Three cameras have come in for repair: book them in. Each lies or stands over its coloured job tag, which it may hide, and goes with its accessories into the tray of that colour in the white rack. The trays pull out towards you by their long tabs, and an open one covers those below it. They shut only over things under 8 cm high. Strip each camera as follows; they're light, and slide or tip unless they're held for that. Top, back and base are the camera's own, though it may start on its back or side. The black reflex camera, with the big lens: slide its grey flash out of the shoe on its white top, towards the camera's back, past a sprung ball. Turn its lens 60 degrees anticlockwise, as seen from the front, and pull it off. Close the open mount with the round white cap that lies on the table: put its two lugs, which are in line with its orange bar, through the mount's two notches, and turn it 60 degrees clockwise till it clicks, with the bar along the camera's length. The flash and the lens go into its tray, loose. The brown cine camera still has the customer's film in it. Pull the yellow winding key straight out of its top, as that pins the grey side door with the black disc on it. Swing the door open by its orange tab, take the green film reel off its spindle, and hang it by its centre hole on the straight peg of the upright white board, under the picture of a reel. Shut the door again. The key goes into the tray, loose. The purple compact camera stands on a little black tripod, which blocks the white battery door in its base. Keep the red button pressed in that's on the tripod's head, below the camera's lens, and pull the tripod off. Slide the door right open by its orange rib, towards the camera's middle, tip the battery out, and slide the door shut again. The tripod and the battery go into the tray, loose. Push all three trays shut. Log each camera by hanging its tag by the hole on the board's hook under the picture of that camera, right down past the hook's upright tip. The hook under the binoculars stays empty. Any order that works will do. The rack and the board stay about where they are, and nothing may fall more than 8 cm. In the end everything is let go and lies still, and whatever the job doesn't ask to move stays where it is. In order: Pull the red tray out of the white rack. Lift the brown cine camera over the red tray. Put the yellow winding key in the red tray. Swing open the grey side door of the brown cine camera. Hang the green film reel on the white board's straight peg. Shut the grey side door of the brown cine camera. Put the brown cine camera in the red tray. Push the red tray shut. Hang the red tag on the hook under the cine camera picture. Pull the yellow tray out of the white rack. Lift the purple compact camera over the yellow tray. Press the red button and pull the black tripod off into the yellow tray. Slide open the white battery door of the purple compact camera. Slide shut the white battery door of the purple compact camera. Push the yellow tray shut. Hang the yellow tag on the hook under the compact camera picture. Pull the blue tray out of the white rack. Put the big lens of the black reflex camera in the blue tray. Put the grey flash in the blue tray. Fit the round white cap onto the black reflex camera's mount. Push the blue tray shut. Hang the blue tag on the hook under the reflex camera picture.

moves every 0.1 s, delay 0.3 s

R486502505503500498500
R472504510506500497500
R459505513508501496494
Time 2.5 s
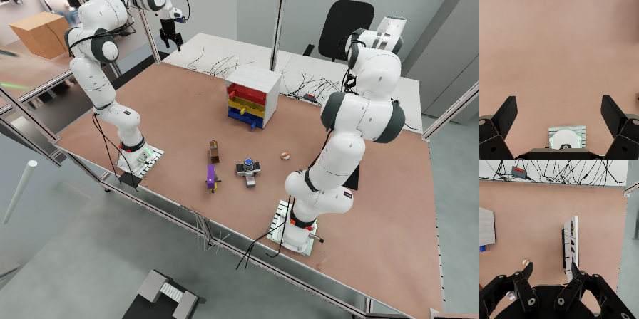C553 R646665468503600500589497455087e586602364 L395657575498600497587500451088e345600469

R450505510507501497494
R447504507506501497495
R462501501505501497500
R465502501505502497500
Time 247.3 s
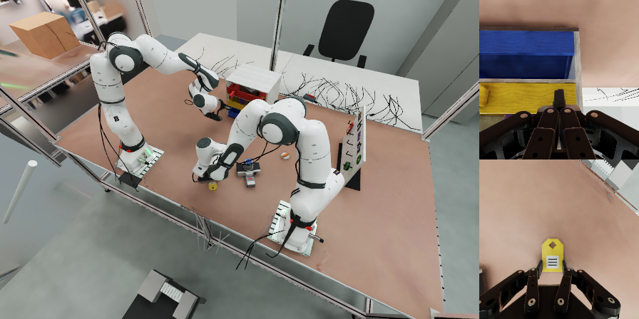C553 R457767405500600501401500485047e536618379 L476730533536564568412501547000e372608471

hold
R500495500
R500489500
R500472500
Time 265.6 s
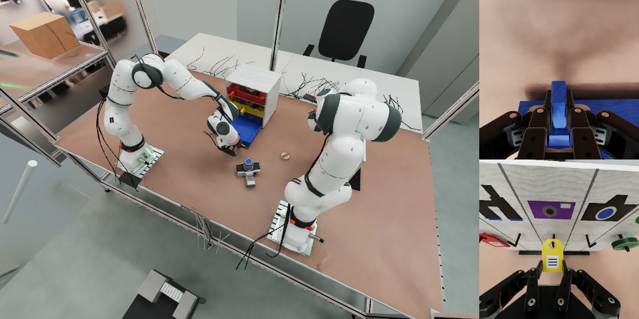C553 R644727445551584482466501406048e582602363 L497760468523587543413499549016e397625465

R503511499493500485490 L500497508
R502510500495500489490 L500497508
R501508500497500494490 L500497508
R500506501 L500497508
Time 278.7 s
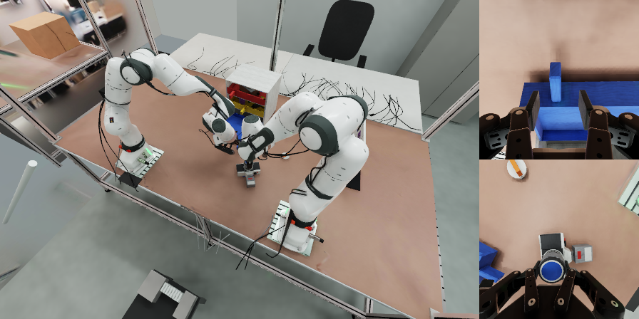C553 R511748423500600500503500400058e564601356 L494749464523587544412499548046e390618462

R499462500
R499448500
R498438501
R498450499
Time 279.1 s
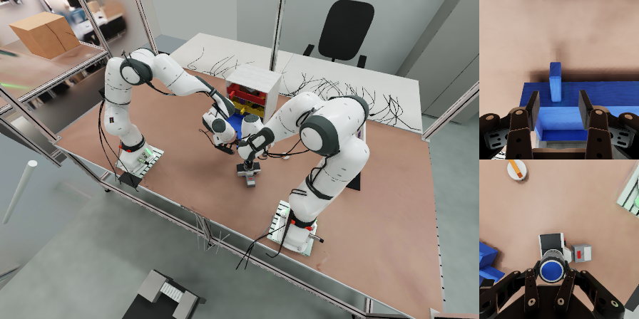C553 R511746423501600500502500400058e565600355 L494749464523587544412499548046e390618462

R498466498
R497483497
R497494497
R497498497
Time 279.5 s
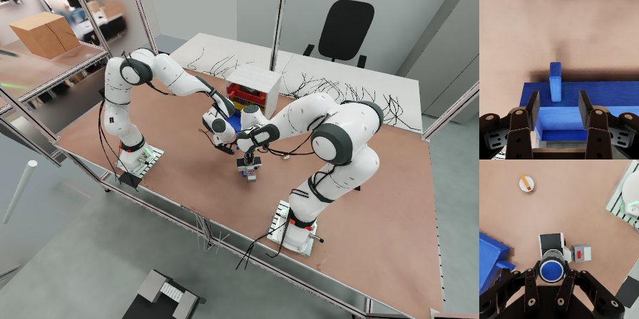C553 R511733424502600500502500400058e571599347 L494749464523587544412499548046e390618462

R497498497
R497498497
R498498498
R499498499
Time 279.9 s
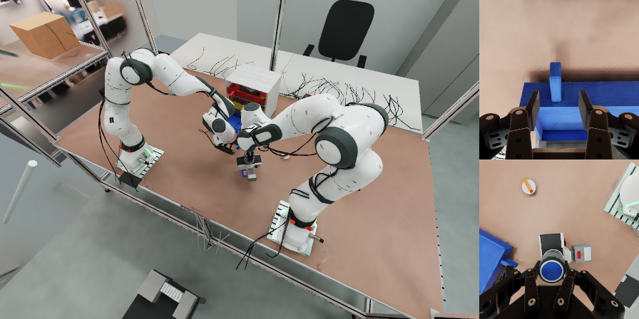C553 R511731424501600501502501400058e572599344 L494749464523587544412499548046e390618462

R500498500
R500498500
R500498500
R500498500
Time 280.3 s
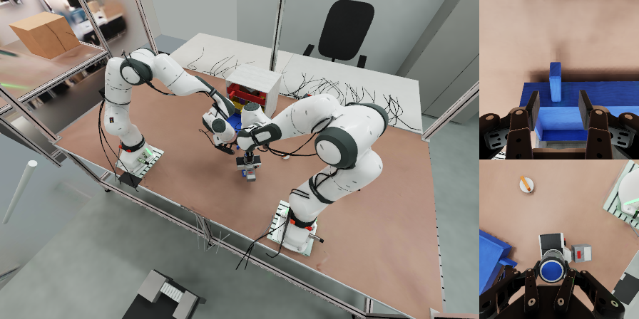C553 R511731423500600500502500400058e572599344 L494749464523587544412499548046e390618462

hold
hold
hold
hold
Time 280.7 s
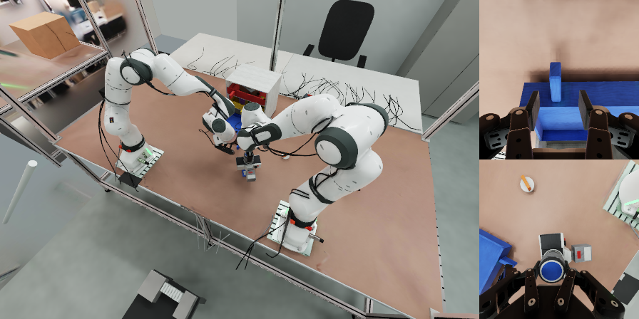C553 R511730423500600500502500400058e572599344 L494749464523587544412499548046e390618462

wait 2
L499498498501496495500
L498495497502493491500
L496492493504488485505
L493488490506486481505
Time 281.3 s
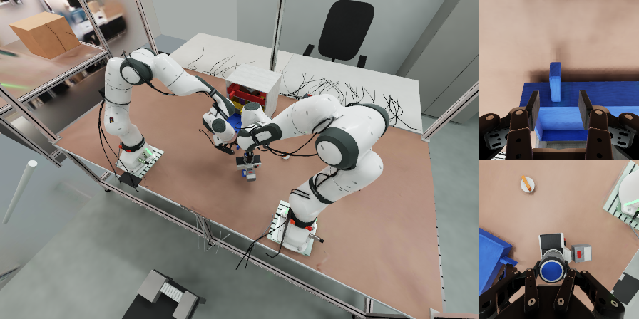C553 R511730423500600500502500400058e573599343 L494749464523587544412499548046e390618461

L487486487506484478507
L483483487506484477500
L480480487506485476505
L478477488506485475500
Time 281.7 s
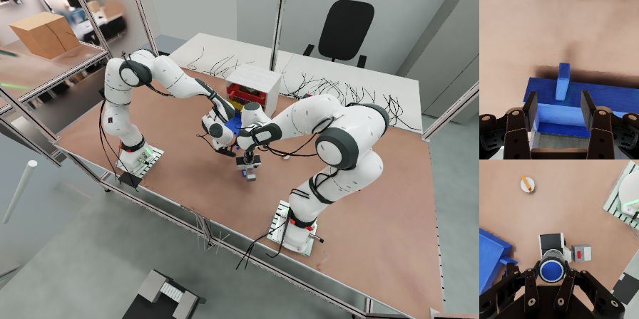C553 R511730423500600500502500400058e573599343 L495749460530581550408512536051e390618458

L477477488505486474506
L476478487504487474500
L476479486503488473506
L476480485503489473500
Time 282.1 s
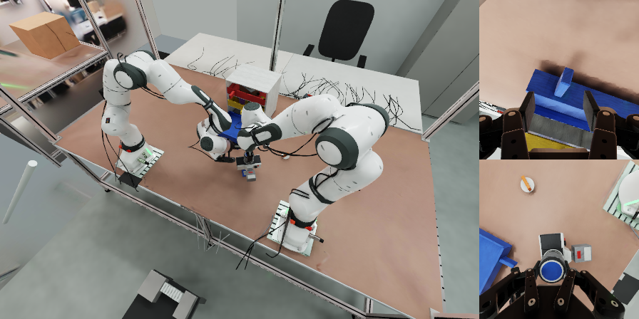C553 R511730423500600500502500400058e573599343 L492746455538572559407529524055e389617453

L477481484502490472505
L478481483502491472500
L479482483501492471505
L480483484501493471500
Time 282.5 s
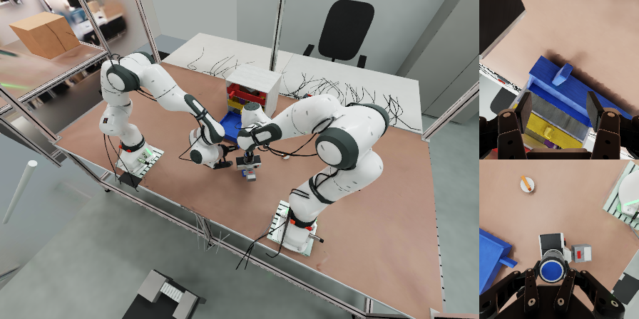C553 R511730423500600500502500400058e573599343 L487743449546559567415551513061e387616447

L482486485500494471506
L484490486499495471500
R497491509499498500490 L487493487499496471505
R494482518499496500490 L489495488499497471500
